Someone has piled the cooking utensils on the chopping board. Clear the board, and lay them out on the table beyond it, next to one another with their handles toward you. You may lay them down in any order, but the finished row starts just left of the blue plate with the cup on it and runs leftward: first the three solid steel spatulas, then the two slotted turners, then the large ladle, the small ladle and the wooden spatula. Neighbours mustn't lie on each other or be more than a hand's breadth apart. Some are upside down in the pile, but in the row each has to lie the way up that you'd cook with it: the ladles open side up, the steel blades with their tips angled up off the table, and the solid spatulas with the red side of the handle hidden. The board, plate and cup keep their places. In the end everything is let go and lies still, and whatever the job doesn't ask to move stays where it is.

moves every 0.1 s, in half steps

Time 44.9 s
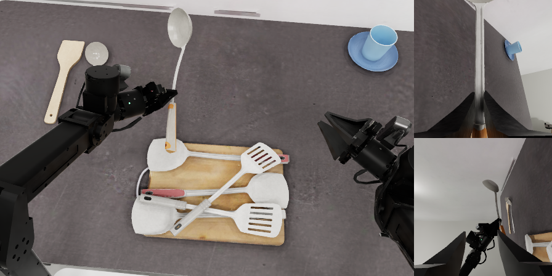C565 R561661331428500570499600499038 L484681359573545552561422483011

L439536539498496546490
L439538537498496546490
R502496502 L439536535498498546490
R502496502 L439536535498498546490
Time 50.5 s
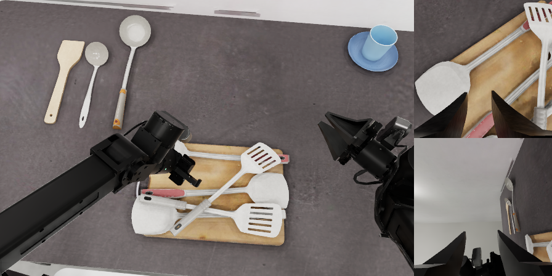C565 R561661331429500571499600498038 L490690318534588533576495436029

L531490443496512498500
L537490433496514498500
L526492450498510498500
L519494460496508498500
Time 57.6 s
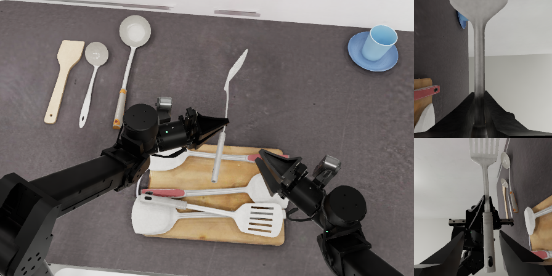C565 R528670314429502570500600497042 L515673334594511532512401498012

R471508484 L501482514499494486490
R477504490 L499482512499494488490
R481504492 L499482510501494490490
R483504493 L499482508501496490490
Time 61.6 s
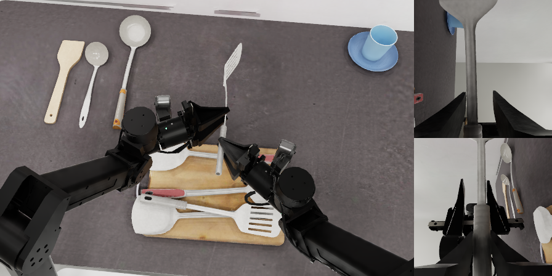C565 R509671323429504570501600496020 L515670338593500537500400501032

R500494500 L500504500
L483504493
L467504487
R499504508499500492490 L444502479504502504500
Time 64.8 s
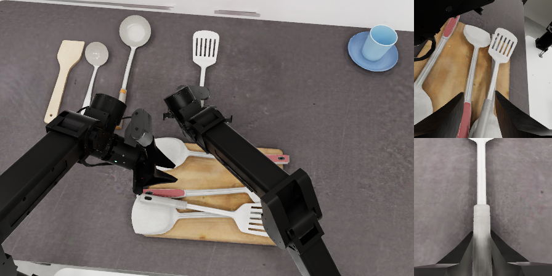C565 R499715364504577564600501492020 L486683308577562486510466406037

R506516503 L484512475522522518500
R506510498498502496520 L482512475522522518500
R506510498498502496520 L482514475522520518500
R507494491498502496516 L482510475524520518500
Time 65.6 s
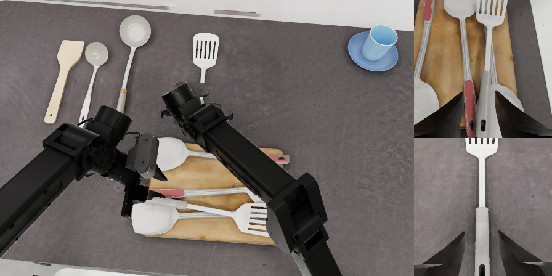C565 R499706362504576565600501493038 L480687301559580491490496401037

R506466477496504496500 L491506485509510509500
R506476477496504496500 L491506487505508508500
R504478478 L493506487502506506500
R504480482 L493506487502504506500
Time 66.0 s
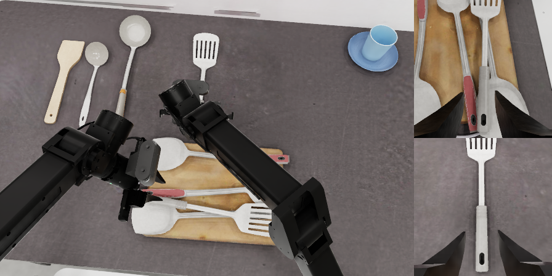C565 R499701359504577564600500493038 L479688300556583493485502401037

R505484484 L495504488
R507488485 L495502490500502504500
R505488486 L495502490500504504500
R505488488 L495502490
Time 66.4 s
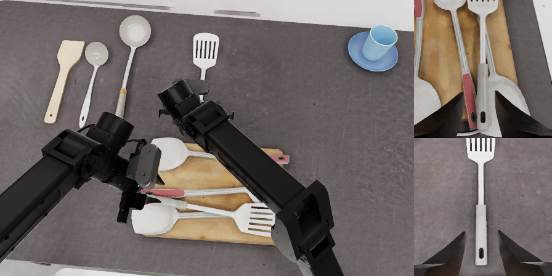C565 R499697357505577564600500493038 L479688299553584494482504402037

R505488486 L495504488500502502500
R503492488 L497502488
R503496492 L499502492
R505500494 L500500496
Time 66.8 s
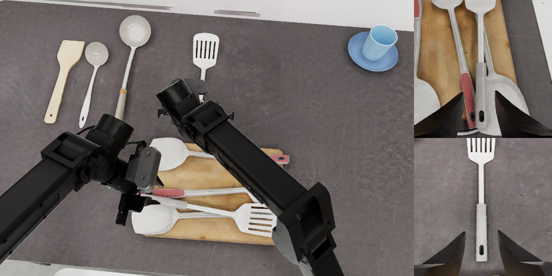C565 R498696356505577564600500493038 L478689299553585494481505402037

R506502496 L500502494
R506502496 L500502494
R506502496 L500502494
R504502496 L500500496
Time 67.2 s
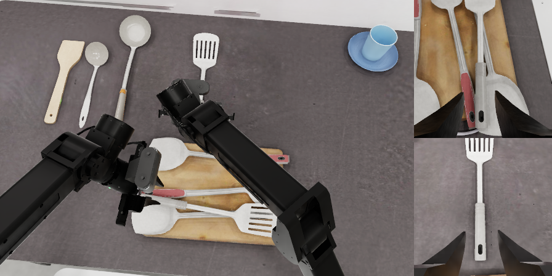C565 R499696356506577564600500492038 L478689299553585494481505402037

L500500496
hold
hold
hold
L510516497
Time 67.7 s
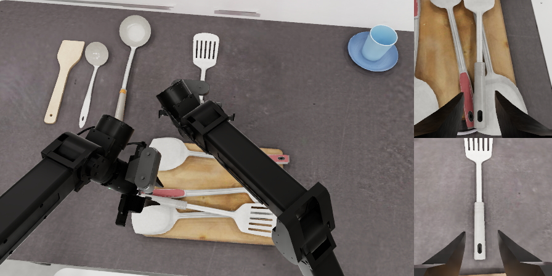C565 R499696356506577563600499492038 L478689298552585493481504402037

L520532496
L532550499
L541560505
L527540508
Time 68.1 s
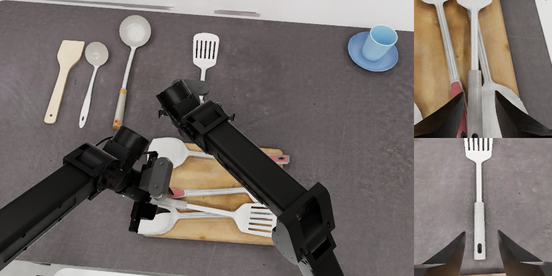C565 R499696356506577563600499492038 L483697296552585491480502402037

L521532508
L523534508
L524540504
L523534506
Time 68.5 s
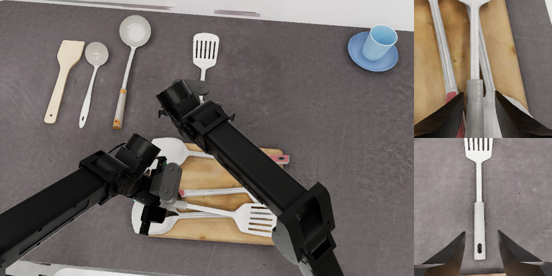C565 R499696356506577563600499492038 L488705296553585492480503402037

L513518507
L505508508
L500502506502500502464
L499502506502500502464
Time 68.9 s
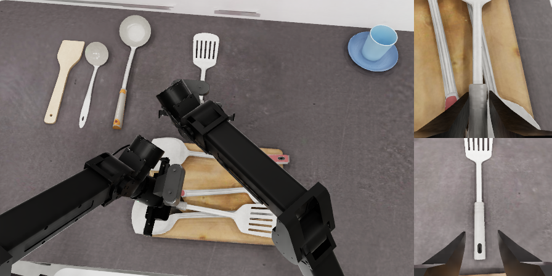C565 R499696356506577563600499492038 L489706296553585492481503402022

L498502504502500502477
L500502504502500502482
L498502504502500502482
L498502504502500502482
L498478504
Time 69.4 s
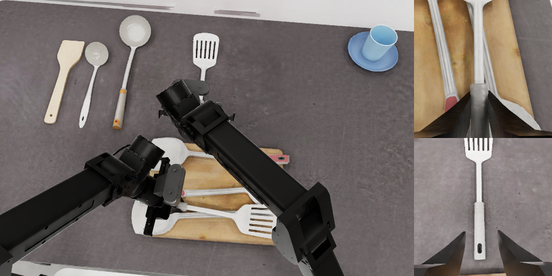C565 R499696356506577563600499492038 L489706297552585493481503402020

L498456504
L500424500
L504404496
L503434494
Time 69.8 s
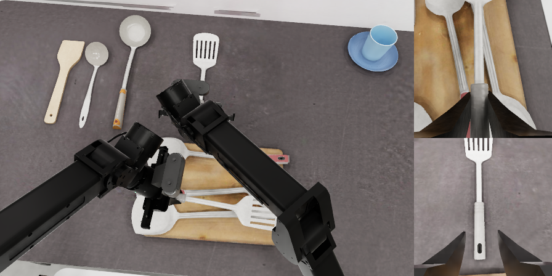C565 R499696356506577563600499492038 L489693298551586495481505402020

L501474490
L501498490
L503496494
L504496496
L504496496
L504496496
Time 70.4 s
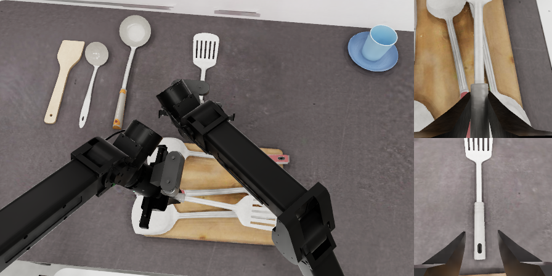C565 R499696356506577563600499492038 L488692298551586494481504402020

L504496496
L504498496
hold
hold
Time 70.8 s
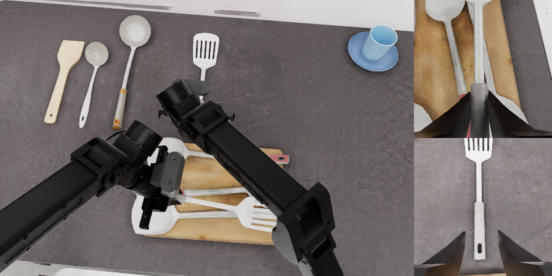C565 R499696356506577563600499492038 L489691297552585493481504402020

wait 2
R505496490500492500500 L495500510500490500490
R510492477500482500500 L490502519500482500490
R511482467500468502500 L483504536500468498490
R513476463502460504500 L478506546500460500490
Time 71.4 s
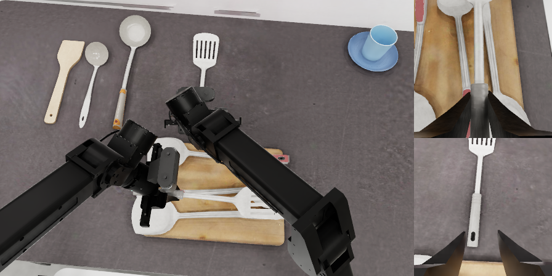C565 R502695349499578563600498503038 L487692300553585499493503400020

R516474456502456502500 L472508552502454500490
R516474453502454502500 L472506554502452500490
R514476451502452502500 L473506556502452500490
R514476449502450504500 L473506558502452500490
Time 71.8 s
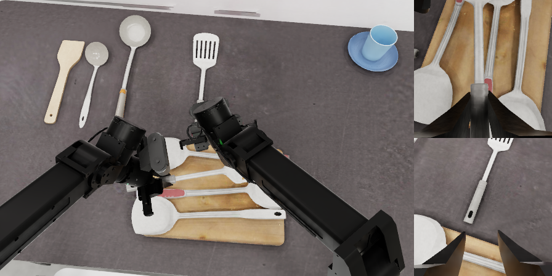C565 R507690339482578560595499530038 L482693309552584513521503402020

R514478449502450504500 L473506560502450500490
R514480449502450502500 L473506562502450500490
R516486447502450502500 L475506566502450498490
R515490445502450502500 L476508570502450500490
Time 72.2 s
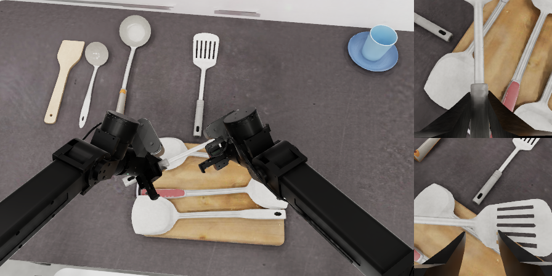C565 R512688329465578552583500556038 L478695319547584527548502412020

R515494445502450502500 L478508576502450500490
R515498445502448502500 L481504580504450500490
R517504442500448502500 L483500586504450500490
R517506438500448502500 L485500590504448500490
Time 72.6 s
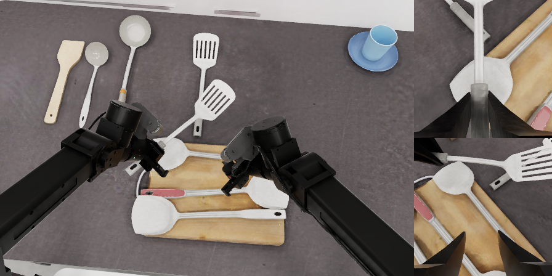C565 R516688318452578540564500577038 L476697331537584538571501429020

R517510438500450504500 L485502592504448500490
R517512438500450504500 L487502591504450500490
R509508459500466504500 L489498565504466500490
R507508459500466504500 L489498565506466500490
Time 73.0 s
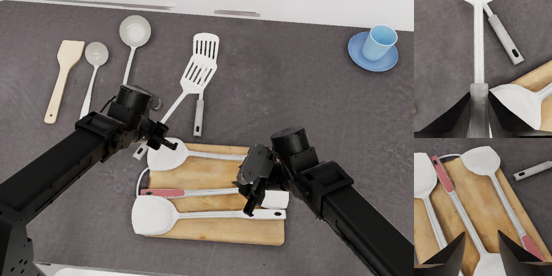C565 R520691309444578527544501590038 L475698344528584546586500449020

R510512451502460504500 L488500577504460500490
R511510459500466504500 L487502565504466502490
R510510457500466504500 L485502563504464502490
R512512451500460506500 L488502573502460502490
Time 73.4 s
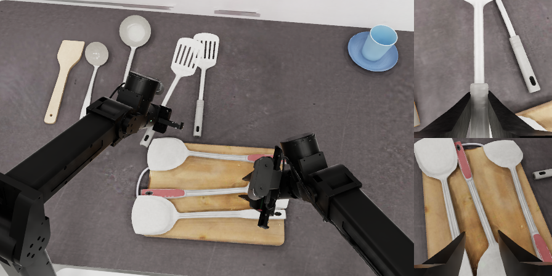C565 R524694302440578515525500597038 L475699355520584551594498466020

R508510455498468504500 L487502563504466504490
R508510455499466506500 L485516559502468504490
R512512451500462506500 L486526567502466504490
R512510455499468506500 L485526559502470504490
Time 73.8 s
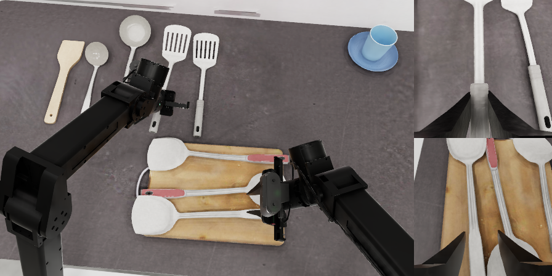C565 R527697295438578503506501600038 L475702366511584553599498483020

R502502474499482506500 L483542542502480504490
R495496488499492506500 L487556533504488504490
R494496495499496506500 L491556531504492504490
R494496495497496506500 L490546525504494506490
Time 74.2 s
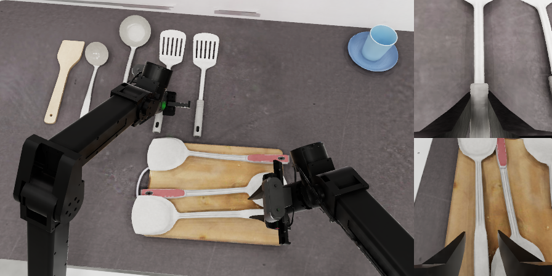C565 R527697293438578501501500600038 L475712370508585552599498488020

R494496495497496506500 L490522519506494505490
R493494493497498506500 L489508515506494505490
R496496494 L487502513504494506519
R498498498 L489502511504496504519
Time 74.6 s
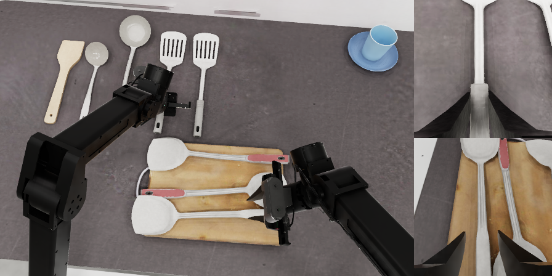C565 R527697292436577499500501600038 L475713371508584553599498488028

L489502511504496504516
L489502509502496506500
L490504505500496506500
L494504502
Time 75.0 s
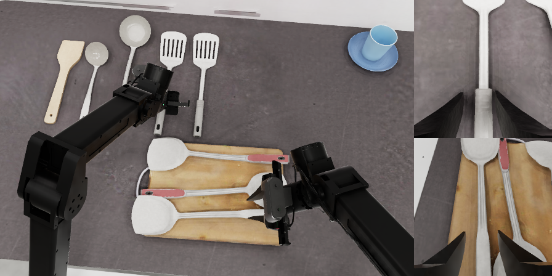C565 R527697292436576499500502600038 L473713372506584555600500490037

hold
L498484494
L499466488
L498442480
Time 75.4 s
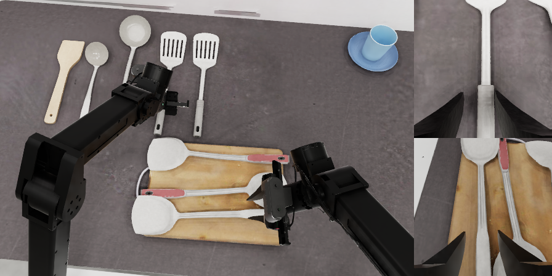C565 R527696292436576499500502600038 L473711371505584554600501490037

L500430478
L500442480
L500456480
L498466480
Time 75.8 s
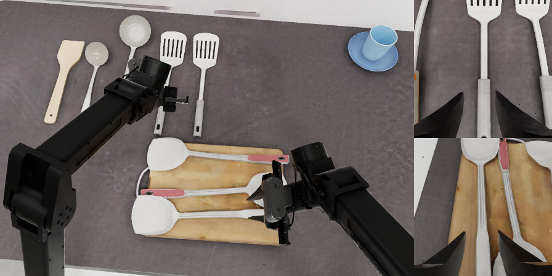C565 R527696292436576499500501600038 L473701367505584554600501490037

L499468484
L499472486
L501476488
L501478490
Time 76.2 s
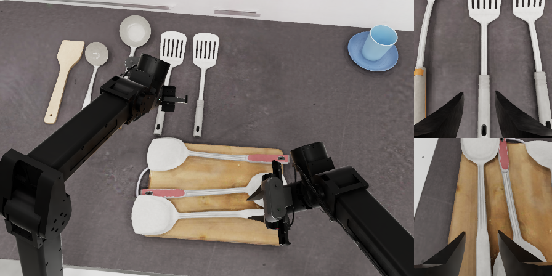C565 R527697292436576499500502600038 L473697365505584554600501490037

L499480490
L499478492
L501478492
L501484492
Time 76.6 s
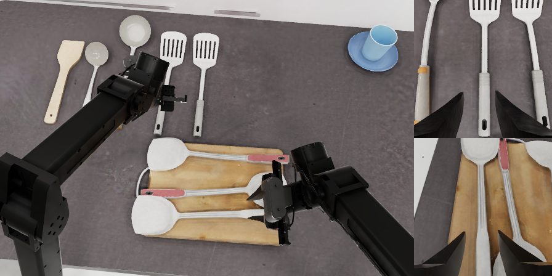C565 R527697292436576499500502600038 L472695364505584554600501490037

L502488496
L502492498
L500494498
L500494498
L500494498
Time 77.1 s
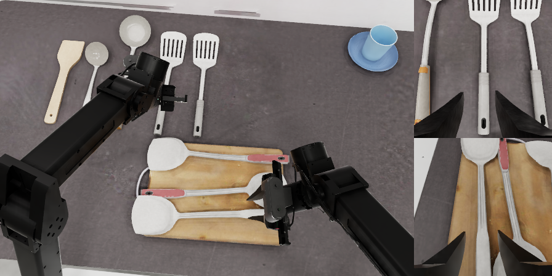C565 R527697292436576499500502600038 L472694364505584554600501490037

L500494498
hold
hold
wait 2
R488514499
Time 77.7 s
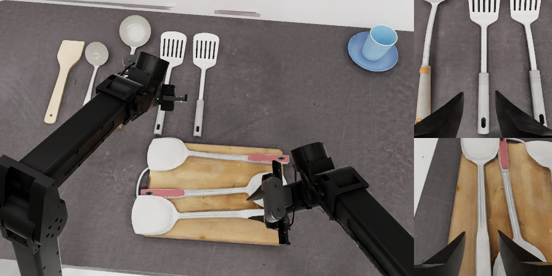C565 R526697292436576499500502600038 L472693363505584555600501490037

R476528500
R460544503
R454552508
R459548509
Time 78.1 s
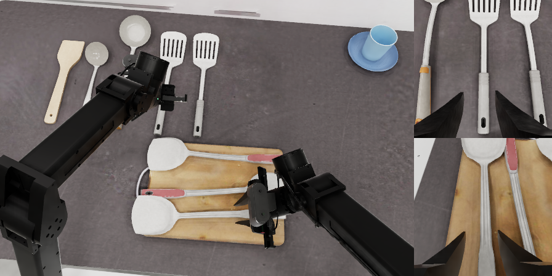C565 R519705291435576497498503600038 L472693363505584555600501490037

R465540511
R471532510
R475530508
R487516507
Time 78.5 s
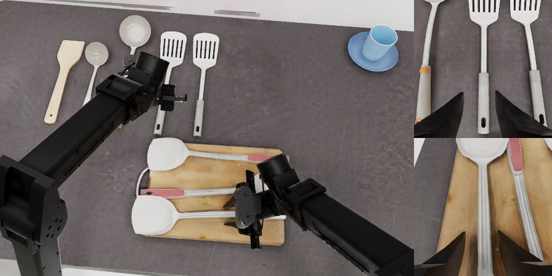C565 R514711292435576497499503600038 L472693363505584555600501490037

R495506506
R500502506504502498463
R500502504504502498463
R500502504502502498477
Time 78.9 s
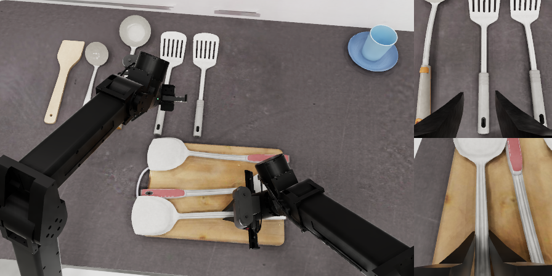C565 R514712292435576498499502600016 L472693363505584555600501490037

R500502502502500498486
R500502502502500498486
R500502502502500498486
R502478502
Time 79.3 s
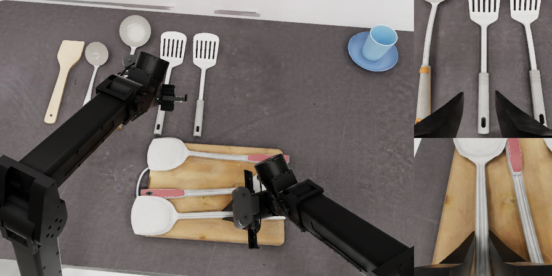C565 R514711292436577499499501600016 L472693363505584555600501490037

R502456502
R500424500
R496406498
R498436494
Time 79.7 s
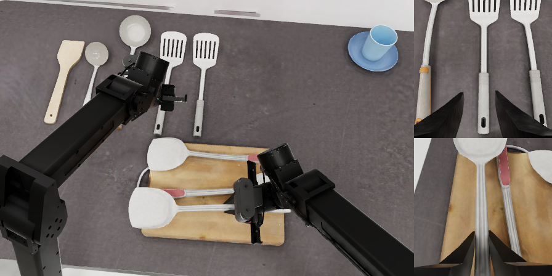C565 R514699294437578501500499600016 L472693363505584555600501490037

R499474490
R499496490
R496494496
R494492499
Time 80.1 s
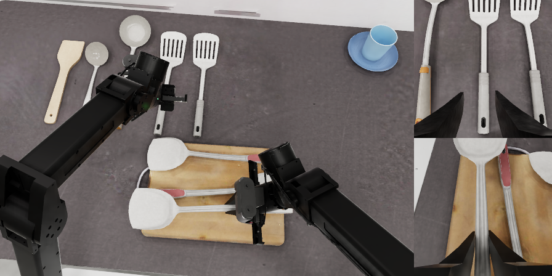C565 R514698293438578499500501600016 L472693363505584555600501490037

R494492499
R496492498
R496494498
R498496498
hold
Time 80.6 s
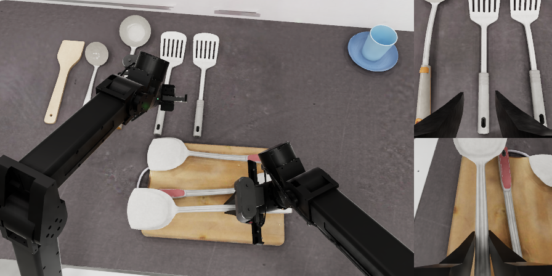C565 R514697293436577499499501600016 L472693363505584555600501490037

hold
hold
hold
R513500515500510500490
R527500530500518500490
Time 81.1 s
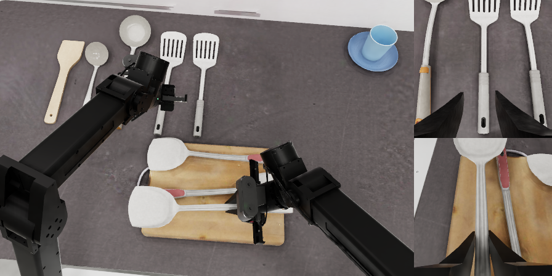C565 R515697294436577500502502600016 L472693363505584555600501490037

R542502549500528500490
R549504558500534500490
R538504545502528500490
R540504547502528498490
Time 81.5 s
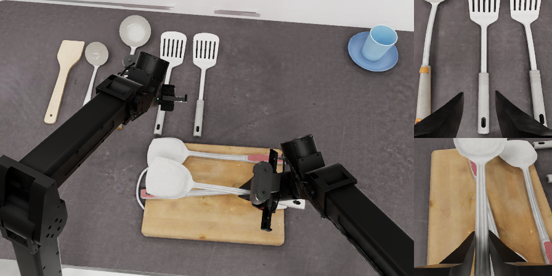C565 R523697302436576512520502598016 L472693363505584555600501490037

R547502554500532498490
R547502554502532498490
R547506554502532498490 L507502491502506498500
R549508556500534498490 L513502483502514498500
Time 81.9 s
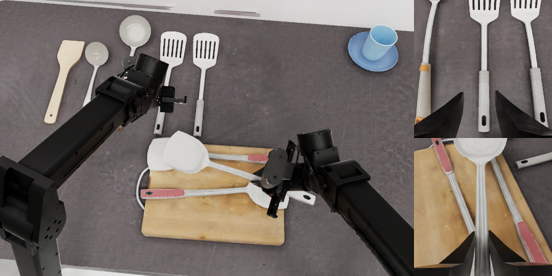C565 R531697311439576523538502592016 L472694362505584554599500489037

R546506552500532496490 L517498485502516498500
R547504554500532496490 L524496480504522498500
R551504560502534498490 L530498469504528498500
R549506554502532498490 L528498472504528498500
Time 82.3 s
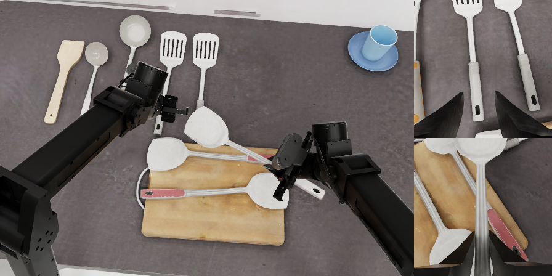C565 R540697321445576534555502583016 L476694357513583554597500477037

R549504554502534498490 L532496469504530496500
R551504560500536498490 L533498463504534496500
R549504556502532498490 L529498467504530498500
R551504556502532496490 L531496467506532498500
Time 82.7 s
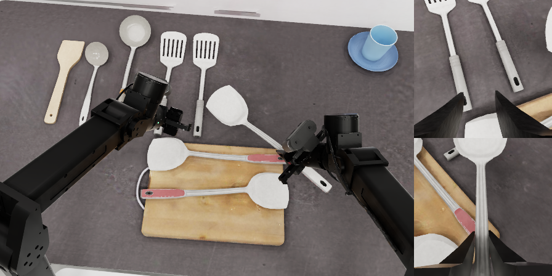C565 R548698330453577544570503571016 L480694350523582551592499460037

R553504558502536498490 L535498463506536498500
R551504554502534496490 L531496467504532496500
R551504556502534498490 L531496465504532496500
R553504560502536498490 L533498461504534496500
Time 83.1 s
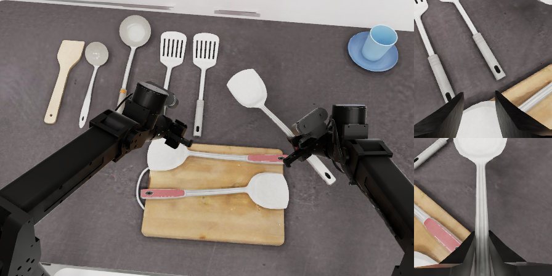C565 R556698339462577552582503556016 L485694343534582547583498444037

R553504554502534498490 L531498465504530496500
R553502556502534496490 L533498465504532496500
R557502559502536496490 L535496461506536496500
R553504554502534496490 L531496463506532498500
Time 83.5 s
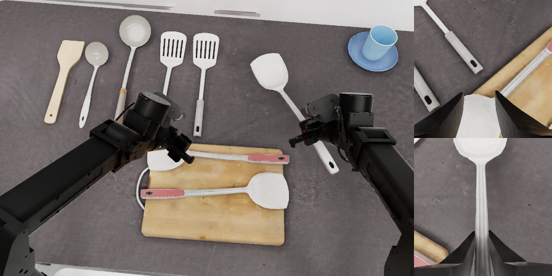C565 R565699349473577558592502539016 L490695336543580541570498429037

R555504554502536498490 L531496463504532496500
R557504559502538498490 L533498459504534496500
R554504552502534496490 L531498463504532496500
R556504552502534496490 L531496461504532496500
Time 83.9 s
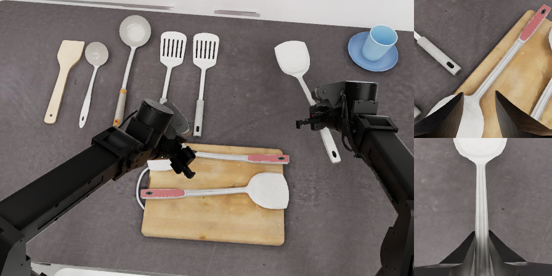C565 R573699358485577562598502521016 L495695329551580533557498418037

R559504557502538496490 L535496457504536496500
R556506550500534496490 L529496461504532496500
R554518548500534496490 L531498459504532496500
R554528552500534498490 L530500455504534496500
